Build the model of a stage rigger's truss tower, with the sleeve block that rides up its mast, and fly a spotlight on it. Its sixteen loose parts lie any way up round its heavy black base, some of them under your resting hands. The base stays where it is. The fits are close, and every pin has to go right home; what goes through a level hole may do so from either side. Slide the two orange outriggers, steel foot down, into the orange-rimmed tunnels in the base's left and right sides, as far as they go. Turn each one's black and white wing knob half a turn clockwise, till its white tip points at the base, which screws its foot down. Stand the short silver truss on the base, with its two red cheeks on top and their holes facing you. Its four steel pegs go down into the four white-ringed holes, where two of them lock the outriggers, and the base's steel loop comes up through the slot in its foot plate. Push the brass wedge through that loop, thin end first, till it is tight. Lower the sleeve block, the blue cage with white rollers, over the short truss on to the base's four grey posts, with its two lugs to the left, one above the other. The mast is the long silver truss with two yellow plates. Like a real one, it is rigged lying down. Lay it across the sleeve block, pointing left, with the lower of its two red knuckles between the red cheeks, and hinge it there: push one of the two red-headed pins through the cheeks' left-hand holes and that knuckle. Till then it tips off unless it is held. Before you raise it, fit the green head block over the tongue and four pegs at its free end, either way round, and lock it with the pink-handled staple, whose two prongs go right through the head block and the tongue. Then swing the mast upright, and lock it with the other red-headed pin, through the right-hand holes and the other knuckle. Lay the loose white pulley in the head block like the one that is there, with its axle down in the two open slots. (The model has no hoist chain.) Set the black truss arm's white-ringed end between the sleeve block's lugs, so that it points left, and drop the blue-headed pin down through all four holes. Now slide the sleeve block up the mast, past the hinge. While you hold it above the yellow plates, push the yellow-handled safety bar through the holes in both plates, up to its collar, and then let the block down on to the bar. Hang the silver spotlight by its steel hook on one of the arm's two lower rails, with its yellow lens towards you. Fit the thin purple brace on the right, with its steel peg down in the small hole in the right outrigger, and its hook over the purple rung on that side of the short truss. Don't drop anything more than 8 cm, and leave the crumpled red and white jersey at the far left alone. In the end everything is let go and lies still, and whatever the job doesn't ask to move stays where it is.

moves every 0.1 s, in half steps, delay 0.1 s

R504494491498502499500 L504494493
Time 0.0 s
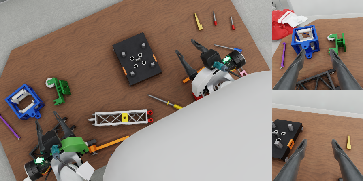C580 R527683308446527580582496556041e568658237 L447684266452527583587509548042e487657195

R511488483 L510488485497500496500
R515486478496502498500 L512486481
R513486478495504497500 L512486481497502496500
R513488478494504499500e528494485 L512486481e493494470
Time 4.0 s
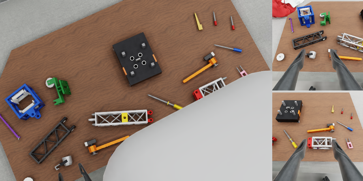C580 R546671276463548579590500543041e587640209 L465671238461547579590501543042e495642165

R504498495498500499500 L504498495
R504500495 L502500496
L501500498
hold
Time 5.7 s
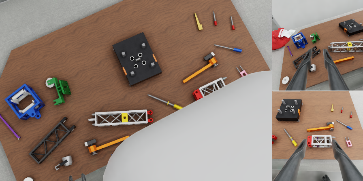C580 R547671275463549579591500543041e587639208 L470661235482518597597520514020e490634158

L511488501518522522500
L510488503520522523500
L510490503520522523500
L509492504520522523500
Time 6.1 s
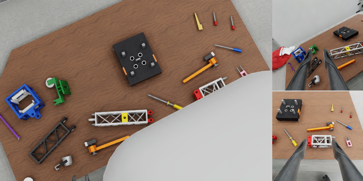C580 R547671275463549579591500543041e587639208 L473658235497501600594535502020e486634158

L509494504520522523500
L509494504520522523500
L508494506520520523500
L508494506520520523500
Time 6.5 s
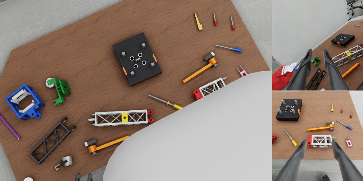C580 R547671275463549579590500543041e587639208 L475656236514487598586551494020e482637161

L508496506521522521500
L508496506523522522500
L507498508522520524500
L505498507520520523500
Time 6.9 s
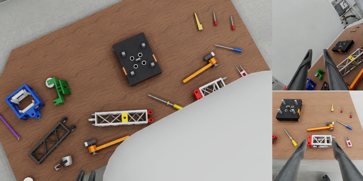C580 R547671275463549579590500543041e587639208 L477655237532476591575566491020e477640165

L505500507520522523500
L507500508522522524500
L507500508523520522500
L505502507521520521500
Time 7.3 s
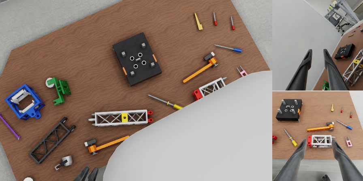C580 R547671275463549579590500543041e587639208 L479655238551469581561579492020e473644170

L505504507520522523500
L505504509521522526500
L505504509522522524500
L505504509520522523500
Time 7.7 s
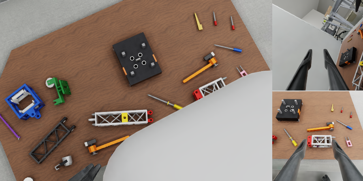C580 R547671275463549579590500543041e587639208 L481656239568468566546589496020e468646176

L505504509520520523500
L504506506520520523500e467496531
L504508506519522525500e462492532
L503508508519522525500
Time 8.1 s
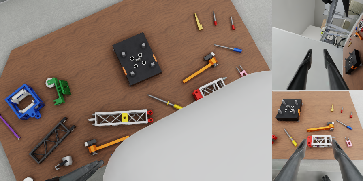C580 R547671275463549579590500543041e587639208 L482657241582472550530595504020e464647183

L503508508519522525500
L505508509517522524500
L503508508517522524500e470486534
L503508508519522525500e468482533
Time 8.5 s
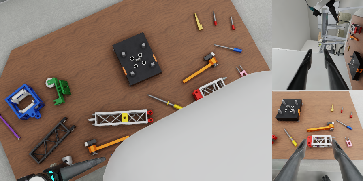C580 R547671275463549579590500543041e587639208 L483659242593482532514598513020e459647190

L501510507518522527500
L501512507516522526500
L503512508516520526500
L501512507516522526500
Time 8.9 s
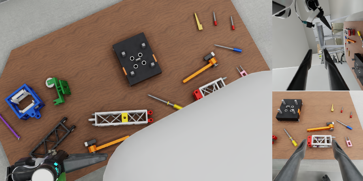C580 R547671275463549579590500543041e587639208 L484661243599498515499597525020e455644196

L501512507516522526500
L498514508515520528500
L499514506515520528500
L499514506515522528500
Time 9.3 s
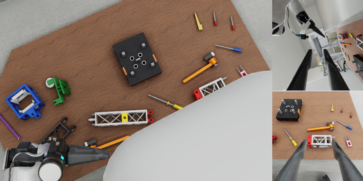C580 R547671275463549579590500543041e587639208 L485665244599516500485592537020e452642202

L501514507515522529500
L501514507515520529500
L501514507514520527500e489480523
L501514507513520529500e486478524
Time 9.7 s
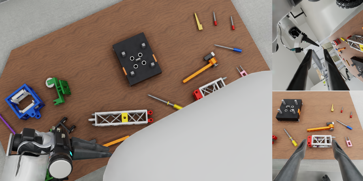C580 R547671275463549579590500543041e587639208 L485668245592537487474583550020e450640206

L496516507514520531500
L499516506513520529500
L502516505510520529500
L499516506512518530500e492482521
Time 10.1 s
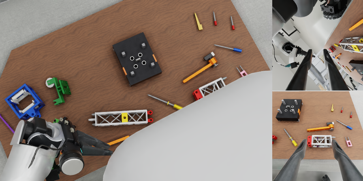C580 R547671275463549579590500543041e587639208 L485672246579558479465571562020e449637211

L499518506512518530500e491478522
L495518506511518532500
L499516506512518530500
L500518504511518532500
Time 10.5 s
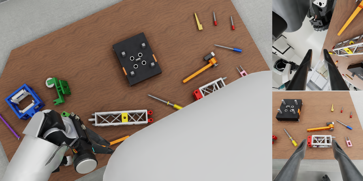C580 R547671275463549579590500543041e587639208 L484676247560576475459556572020e449635215

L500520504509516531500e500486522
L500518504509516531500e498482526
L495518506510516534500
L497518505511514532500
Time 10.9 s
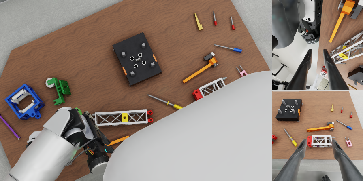C580 R547671275463549579590500543041e587639208 L484680248537589475457540581020e449633219

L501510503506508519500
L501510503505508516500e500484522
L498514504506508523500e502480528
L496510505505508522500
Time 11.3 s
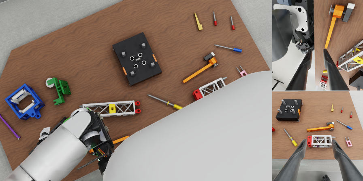C580 R547671275463549579590500543041e587639208 L484684249520595478457529586020e450633222

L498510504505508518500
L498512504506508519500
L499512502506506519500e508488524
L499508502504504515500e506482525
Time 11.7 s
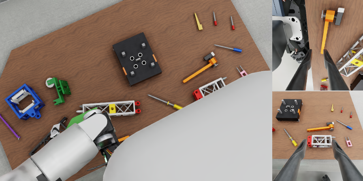C580 R547671275463549579590500543041e587639208 L483686249504598481458519589020e452632225

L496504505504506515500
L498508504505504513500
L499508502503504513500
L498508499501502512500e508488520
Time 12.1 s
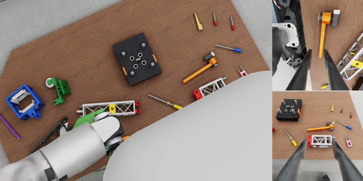C580 R547671275463549579590500543041e587639208 L483688250494598484460513591020e454630229

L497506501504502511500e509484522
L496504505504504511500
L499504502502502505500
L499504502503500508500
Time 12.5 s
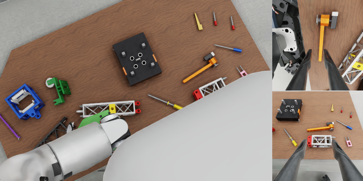C580 R547671275463549579590500543041e587639208 L483689250486598485462509592020e455629232

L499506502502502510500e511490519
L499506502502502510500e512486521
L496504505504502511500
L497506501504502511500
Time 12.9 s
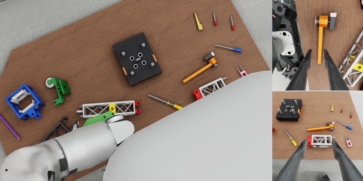C580 R547671275463549579590500543041e587639208 L483690250480597487463505593020e457628235

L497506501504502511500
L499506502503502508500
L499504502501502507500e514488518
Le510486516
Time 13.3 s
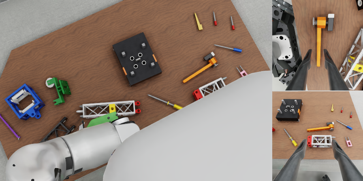C580 R547671275463549579590500543041e587639208 L482692250474596489464501593020e459628236

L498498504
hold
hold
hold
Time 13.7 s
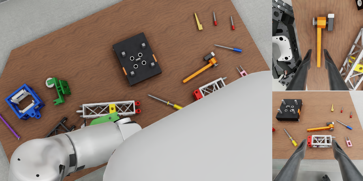C580 R547671275463549579590500543041e587639208 L483692250472595489465500594020e460627238

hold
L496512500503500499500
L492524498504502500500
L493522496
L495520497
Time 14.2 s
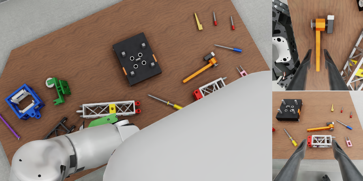C580 R547671275463549579590500543041e587639208 L481694250472596491465498594020e461628237

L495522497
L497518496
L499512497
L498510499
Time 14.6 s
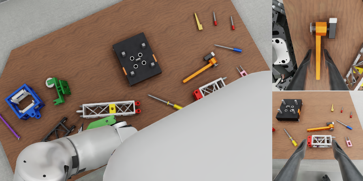C580 R547671275463549579590500543041e587639208 L480698249472596491465498594020e461630237

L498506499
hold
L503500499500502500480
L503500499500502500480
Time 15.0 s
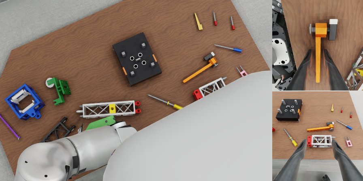C580 R547671275463549579590500543041e587639208 L480699249472596491465498594014e461631236

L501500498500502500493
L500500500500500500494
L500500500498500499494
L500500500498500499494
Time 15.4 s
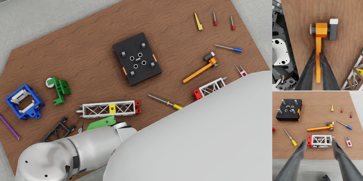C580 R547671275463549579590500543041e587639208 L480699249472596492466498594007e461631237

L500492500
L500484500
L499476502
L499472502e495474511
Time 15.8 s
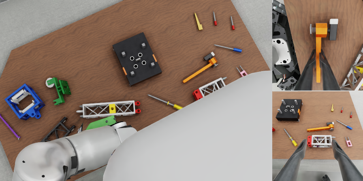C580 R547671275463549579590500543041e587639208 L480697249472596491466499594007e461629237

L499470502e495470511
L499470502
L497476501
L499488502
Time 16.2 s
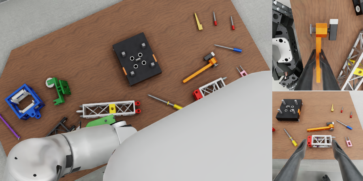C580 R547671275463549579590500543041e587639208 L480691249472596491466499594007e459625238

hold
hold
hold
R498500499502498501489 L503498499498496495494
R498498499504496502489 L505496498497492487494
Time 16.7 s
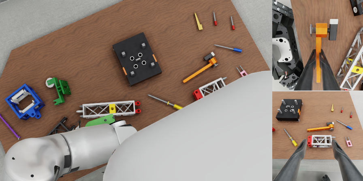C580 R547671275463549579590500543039e587639208 L480690249473596491465499594007e458624238

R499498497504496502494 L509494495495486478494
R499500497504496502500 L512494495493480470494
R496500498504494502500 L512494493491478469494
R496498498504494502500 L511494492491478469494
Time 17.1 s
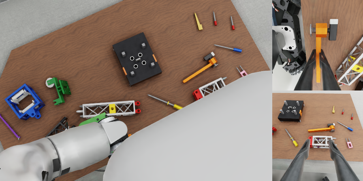C580 R546671275460547579589500545031e588638208 L483689248491598484456510589007e455623235

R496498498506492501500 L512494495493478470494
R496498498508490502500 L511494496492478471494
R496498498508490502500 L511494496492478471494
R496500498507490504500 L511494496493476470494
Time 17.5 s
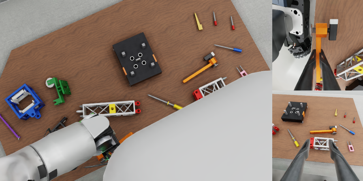C580 R546670275455543579587499550031e590638209 L486687247516596479446527580007e451623231

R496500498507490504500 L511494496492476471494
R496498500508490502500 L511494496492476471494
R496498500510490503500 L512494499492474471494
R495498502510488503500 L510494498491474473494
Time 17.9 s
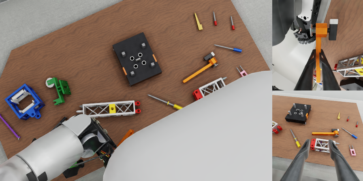C580 R545670274449538577583497556031e591638210 L488686246541589478441544568007e448624226

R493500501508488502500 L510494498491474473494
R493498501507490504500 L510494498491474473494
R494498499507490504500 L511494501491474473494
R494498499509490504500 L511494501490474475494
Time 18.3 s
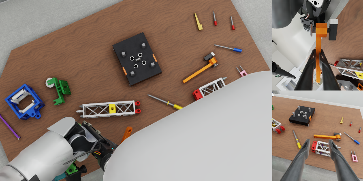C580 R544670274443533575579496561031e592638212 L491684246561577483440560553007e447626222

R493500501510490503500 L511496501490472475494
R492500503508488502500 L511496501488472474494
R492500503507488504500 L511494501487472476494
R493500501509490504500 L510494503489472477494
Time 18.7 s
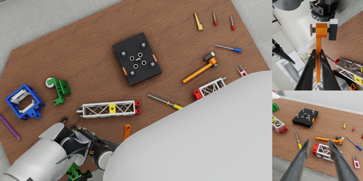C580 R543670274437529573574493567031e593639214 L493683247577563491443575535007e447629219

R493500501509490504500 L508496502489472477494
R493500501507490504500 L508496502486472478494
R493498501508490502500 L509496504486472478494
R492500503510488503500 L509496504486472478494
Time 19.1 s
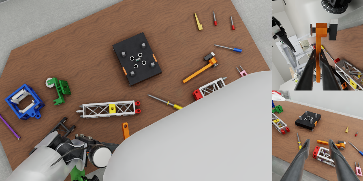C580 R541671275432523570570491571031e594640216 L496681247587549503452586517007e447631216

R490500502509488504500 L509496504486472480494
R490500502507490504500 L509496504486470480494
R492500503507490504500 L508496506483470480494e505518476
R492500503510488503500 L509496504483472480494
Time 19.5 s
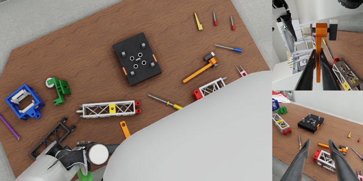C580 R540671275427518566565488575031e594641219 L498680249592536518464593498007e447634213

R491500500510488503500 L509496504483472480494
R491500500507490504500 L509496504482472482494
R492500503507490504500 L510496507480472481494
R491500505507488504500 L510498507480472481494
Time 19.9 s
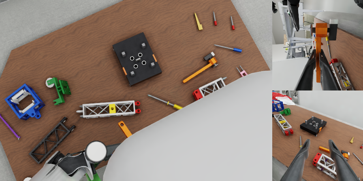C580 R538671275422514561560485579031e594643222 L499679250591526533480596479007e448636209

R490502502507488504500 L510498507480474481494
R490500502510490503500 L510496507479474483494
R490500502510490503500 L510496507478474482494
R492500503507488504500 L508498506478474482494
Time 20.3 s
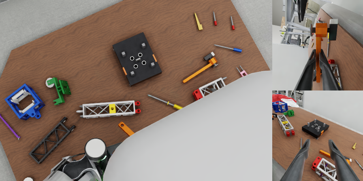C580 R537672276418509556554481582031e594644225 L501678252586521547498593462007e449638207

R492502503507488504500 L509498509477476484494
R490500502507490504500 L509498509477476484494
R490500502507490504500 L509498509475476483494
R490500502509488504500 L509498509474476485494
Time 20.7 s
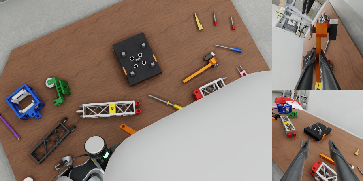C580 R535672277414505551549478585031e594646228 L503678254578520559518584448007e450640205

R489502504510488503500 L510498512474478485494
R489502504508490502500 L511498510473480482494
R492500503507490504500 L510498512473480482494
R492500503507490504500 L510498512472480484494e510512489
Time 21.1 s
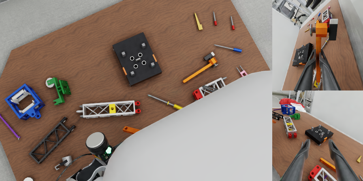C580 R533673277410501545543474586031e593647231 L504678256571524567536569437007e451641204

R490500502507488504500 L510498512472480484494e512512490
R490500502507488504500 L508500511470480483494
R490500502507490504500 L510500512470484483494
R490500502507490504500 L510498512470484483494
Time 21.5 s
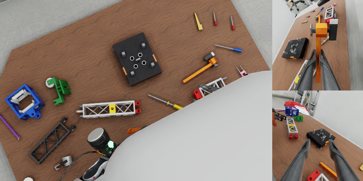C580 R531673278408497538537470588031e592648234 L506678259564531570553549430007e453643203

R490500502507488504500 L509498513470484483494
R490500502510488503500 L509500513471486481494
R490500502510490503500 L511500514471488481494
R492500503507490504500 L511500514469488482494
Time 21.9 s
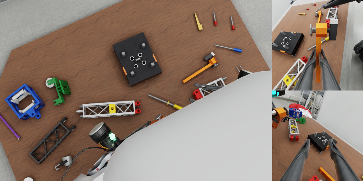C580 R529673278405494531531466589031e590650238 L507678262561539569566525429007e454644204

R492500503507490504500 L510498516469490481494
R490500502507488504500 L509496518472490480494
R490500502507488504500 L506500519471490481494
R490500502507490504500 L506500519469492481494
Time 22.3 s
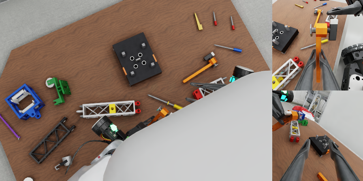C580 R527674279403490524526462589031e589651241 L509678265562546564573498432007e456646207

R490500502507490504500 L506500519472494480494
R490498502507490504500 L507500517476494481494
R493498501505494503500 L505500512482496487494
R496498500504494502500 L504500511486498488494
